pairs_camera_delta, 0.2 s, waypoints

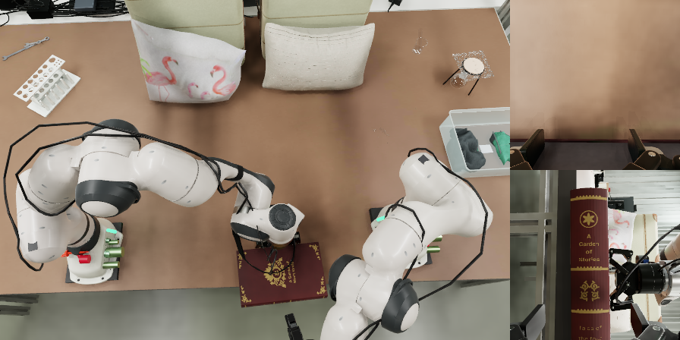R 107 456 1143, -28 -88 37, 0 -39 -92, 88. L 74 257 1237, 1 39 92, 99 -10 3, 88. Camera 1257, -1 -39 -92

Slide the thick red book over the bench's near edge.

R: rotation rx=+0.0 ry=+0.0 rz=+0.1 | L: position x=+0 y=+3 z=+0 rotation rx=+0.0 ry=-0.2 rz=+0.3
